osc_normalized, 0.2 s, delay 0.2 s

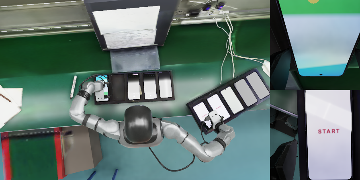R 26 -401 91, 43 20 -88, 42 -91 0, 79. L 275 216 47, 22 1 -97, 2 100 1, 76. Camera 40 26 1257, 15 -1 -99, -7 -100 0

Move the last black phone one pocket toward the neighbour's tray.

[0.000, 0.000, 0.000, 0.000, 0.000, 0.000, -1.00, -0.003, 0.003, -0.001, 0.000, 0.000, 0.000, -0.56]
